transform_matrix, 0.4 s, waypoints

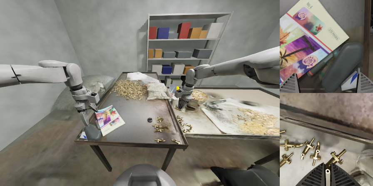R 602 -347 40, 2 1 -100, 97 22 3, 9. L 434 366 121, 0 0 -100, -100 6 0, 110. Base. Camera 49 25 573, 84 0 -54, 0 -100 -1
right matrix: -0.222 0.975 0.023 0.602 0.975 0.222 0.011 -0.347 0.006 0.025 -1.000 0.040; gripper: 0.009
left matrix: -0.057 -0.998 0.001 0.434 -0.998 0.057 -0.003 0.366 0.003 -0.001 -1.000 0.121; gripper: 0.110
base: 0.000 0.000 0.000

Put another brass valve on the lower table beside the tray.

right matrix: -0.218 0.976 0.009 0.596 0.976 0.218 0.002 -0.360 0.000 0.009 -1.000 -0.020; gripper: 0.000
left matrix: -0.056 -0.998 0.000 0.433 -0.998 0.056 -0.003 0.366 0.003 0.000 -1.000 0.121
